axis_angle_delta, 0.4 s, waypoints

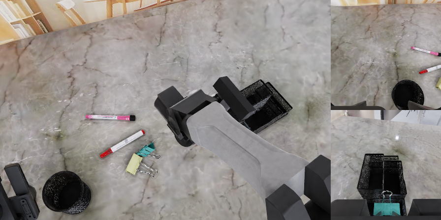R 371 -227 90, 24 -83 -50, -96 -28 0, 16. L 300 251 198, 71 -1 -70, 0 -100 0, 74. Camera 147 1 742, 42 -12 -90, -27 -96 0

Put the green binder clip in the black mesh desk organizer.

right position: -0.2 0.0 -2.5; rotation: -0.09 0.39 0.92 0.7; gripper: 0.0
left position: 0.0 0.0 0.0
